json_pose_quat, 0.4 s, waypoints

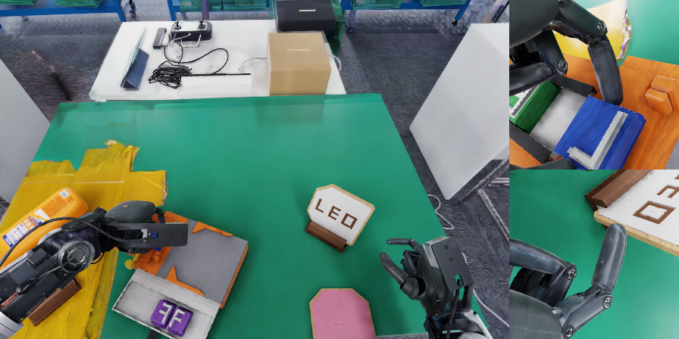R 370 -306 151, 55 78 -30, 74 -62 -27, 35, tips 79 128 64, 55 133 144, 33 95 74, 11 104 76, -11 113 68. L 440 198 84, -7 -20 -98, -92 39 -2, 40, tips 50 -124 95, 3 -141 151, -10 -96 73, -31 -98 75, -50 -97 68. Camera 153 -23 734, 59 -2 -81, -2 -100 1
{"right": {"position": [0.370, -0.306, 0.151], "rotation": [0.346, -0.760, -0.265, -0.482], "gripper": 0.035, "thumb": [0.079, 0.128, 0.064], "index": [0.055, 0.133, 0.144], "middle": [0.033, 0.095, 0.074], "ring": [0.011, 0.104, 0.076], "little": [-0.011, 0.113, 0.068]}, "left": {"position": [0.440, 0.198, 0.084], "rotation": [0.082, 0.548, -0.830, 0.065], "gripper": 0.040, "thumb": [0.050, -0.124, 0.095], "index": [0.003, -0.141, 0.151], "middle": [-0.010, -0.096, 0.073], "ring": [-0.031, -0.098, 0.075], "little": [-0.050, -0.097, 0.068]}}

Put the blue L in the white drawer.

{"right": {"gripper": 0.040}, "left": {"position": [0.437, 0.198, 0.102], "rotation": [0.084, 0.547, -0.831, 0.064], "gripper": 0.001}}
